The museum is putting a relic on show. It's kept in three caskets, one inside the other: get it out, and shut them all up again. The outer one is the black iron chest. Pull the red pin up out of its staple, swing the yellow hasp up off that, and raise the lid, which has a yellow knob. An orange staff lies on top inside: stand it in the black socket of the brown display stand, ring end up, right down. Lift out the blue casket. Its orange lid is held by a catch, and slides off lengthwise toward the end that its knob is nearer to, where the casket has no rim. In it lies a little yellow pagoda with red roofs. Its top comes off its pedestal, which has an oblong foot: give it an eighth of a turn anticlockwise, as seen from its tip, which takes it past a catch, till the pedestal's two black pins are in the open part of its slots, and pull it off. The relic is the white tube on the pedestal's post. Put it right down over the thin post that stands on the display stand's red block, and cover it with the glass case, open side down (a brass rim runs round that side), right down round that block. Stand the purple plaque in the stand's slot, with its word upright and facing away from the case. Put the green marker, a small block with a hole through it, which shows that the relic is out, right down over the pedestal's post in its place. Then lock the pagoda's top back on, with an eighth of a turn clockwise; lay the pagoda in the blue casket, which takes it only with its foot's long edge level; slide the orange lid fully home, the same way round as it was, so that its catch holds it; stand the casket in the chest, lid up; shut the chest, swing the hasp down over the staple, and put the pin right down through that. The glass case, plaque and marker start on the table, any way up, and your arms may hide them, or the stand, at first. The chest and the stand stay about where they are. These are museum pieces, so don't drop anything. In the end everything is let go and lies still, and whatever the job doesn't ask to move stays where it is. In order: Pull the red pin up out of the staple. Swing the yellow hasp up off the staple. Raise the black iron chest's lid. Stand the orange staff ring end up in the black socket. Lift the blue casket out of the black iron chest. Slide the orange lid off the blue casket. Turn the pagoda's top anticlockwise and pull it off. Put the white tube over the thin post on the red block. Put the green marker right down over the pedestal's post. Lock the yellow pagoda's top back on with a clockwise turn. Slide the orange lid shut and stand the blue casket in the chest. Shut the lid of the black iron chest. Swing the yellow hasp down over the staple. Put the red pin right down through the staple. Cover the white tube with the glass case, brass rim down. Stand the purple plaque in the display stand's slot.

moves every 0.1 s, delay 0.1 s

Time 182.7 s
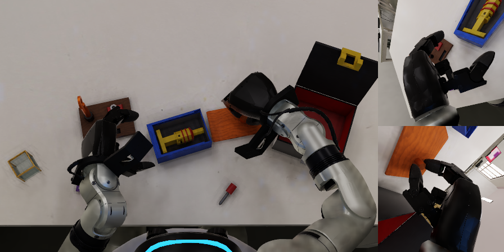C570 R526717334508599510417501556012e561676279 L475705317573564524532499405088e446701258

R500480503 L510515503
R500478504502499501493 L511516501499503499500
R499479505503499501493 L511513501499503499500
R500483505503499501493 L509508500499503498500
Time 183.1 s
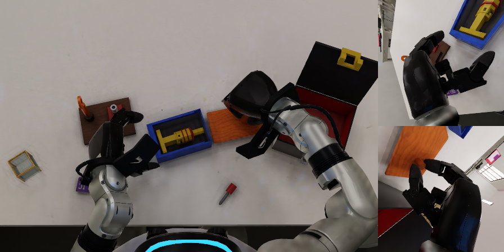C570 R527713333509599508416503554012e562675279 L476710319571565525532502405088e449702254

R499485505503498501493 L510506499499502498500
R499486505503497500493 L511505499499502497500
R499486504503496500493 L512505500499502497500
R500486504503495500493 L512505500499502497500
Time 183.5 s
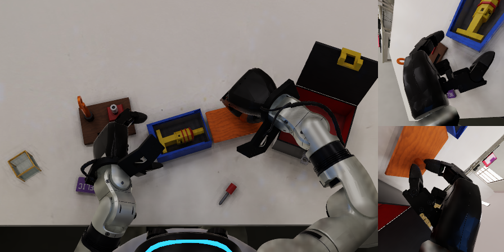C570 R526711333509599509414503551012e562673280 L478713319571566525532502405088e450703254

R500487504503495500493 L512505499499502497500
R500489504502497500493 L511503499499502498500
R501491504 L509502498499502498470
R502492504 L506501498499502498470
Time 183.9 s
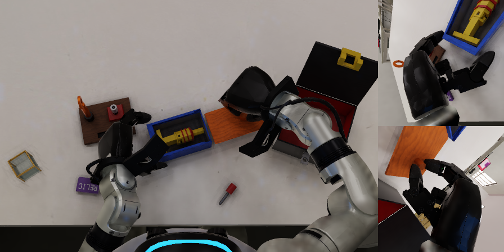C570 R525709333510599511411504545012e562672280 L480714320571566525532501405086e452703254

R502493505 L505499499500502498479
R502493505 L505499499500502497489
R501493505 L505500499499502497489
R500494504 L504500498499501498489
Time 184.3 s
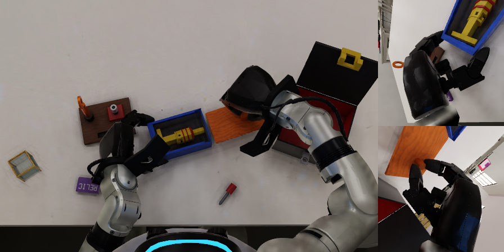C570 R526708333510599511411504545012e563672281 L480714320572565524531501405075e452703254

R500495503 L503500499
R500496502 L503499499
R501498501 L502500499
L502499499
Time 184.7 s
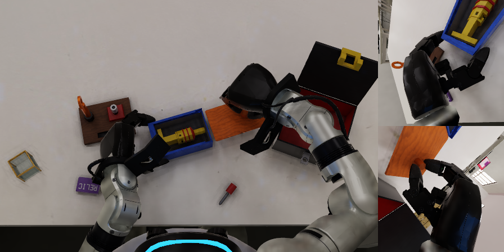C570 R526707334509599512411503546012e563672281 L481714320572565524531501405075e452703254

hold
hold
hold
hold
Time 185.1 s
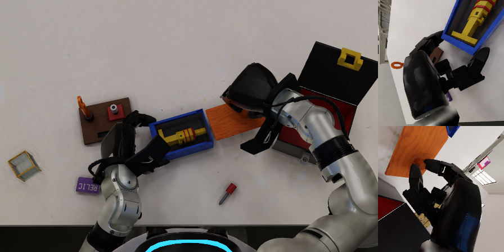C570 R526707334509599512411503546012e563671281 L481714319573564524531500405075e452703254

hold
R499500500501500499493
R500500499501501499493
R501501499502502498493
R502502499501503497493
R499503498501502498493
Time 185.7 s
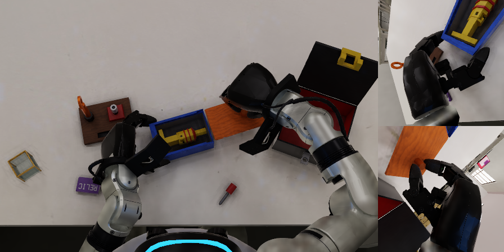C570 R525706334510599513412502547012e563672280 L481714319573564524531500405075e452703254

R496504498
R495505498
R494504498
R493505497
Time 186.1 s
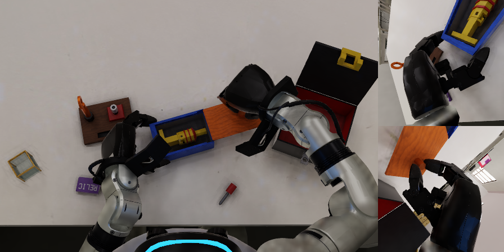C570 R524707334510598514412502548012e563672280 L481714319573564523531500405075e452703254

R491505496
R489505496
R489505495499499501493
R494504497
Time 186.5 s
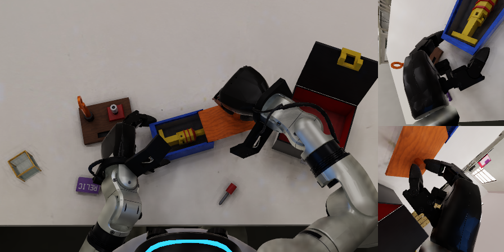C570 R522707333510598514412502548012e562673280 L481714319573564524531500405075e452703254

R494504497
R492504497
R493504497
R493504496499500500493
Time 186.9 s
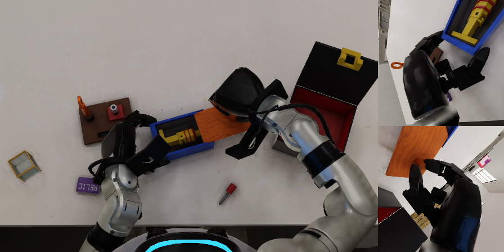C570 R519707332509599514413501548011e562674280 L481714319573564523531500405075e452703254

R492504496
R492504496
R496503497
R498503498
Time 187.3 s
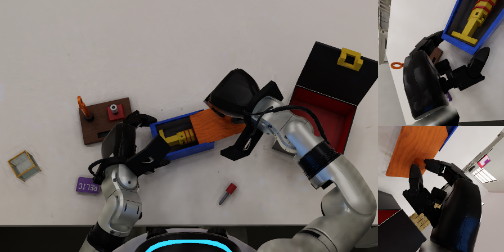C570 R517708332509599513413501549011e561675280 L482714319573564523531500405075e452703254

R499503498
R499503498
R499503498
R499503499
R500503499
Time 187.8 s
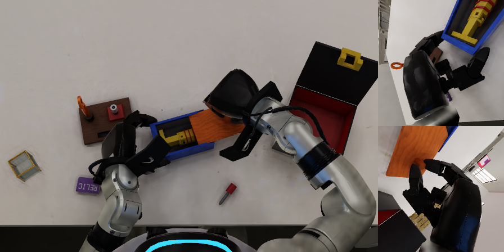C570 R517708332509599513413501549011e561675280 L482714319573564523531500405075e452703254

R500503499
R500502499
hold
R494502496500502502493
R487502493501505503493
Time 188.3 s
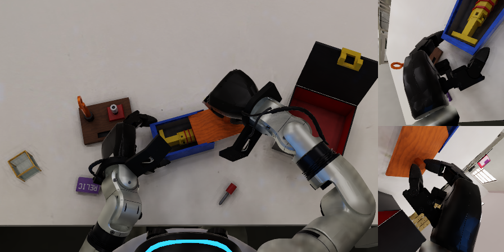C570 R517708331509599513413501549011e560676280 L482714319573564523531500405075e452703254

R479500492501504502493
R473499491
R469499490
R475500492
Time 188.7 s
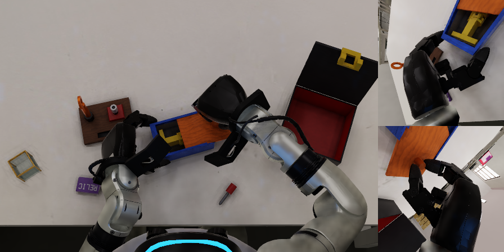C570 R510708329507599513415499553012e558679280 L482714319573564523531500405075e452703254

R484500495
R486500495
R487499495
R486499495
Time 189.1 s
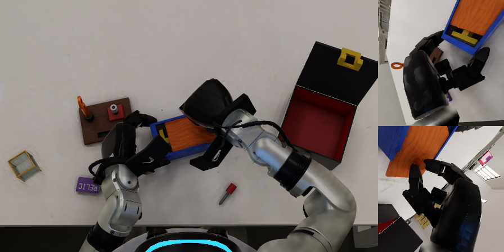C570 R504709327507599513415499553011e555681282 L482714319573564523531500405075e452703254

R488499496
R489500496
R490500496
R491499496
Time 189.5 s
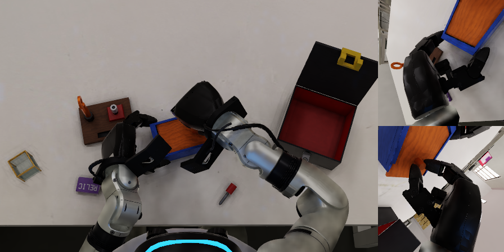C570 R500709326507599513415499553011e552682283 L482714319573564523531500405075e452703254

R490499496
R490499496
R492500497
R495499498
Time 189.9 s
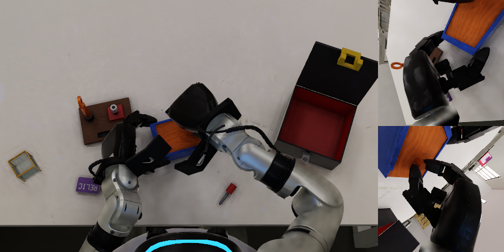C570 R498709325508599513416500554011e551683283 L482714319573564523531500405075e452703254

R496499498
R496499498
R496499498
R496499498
R496499498
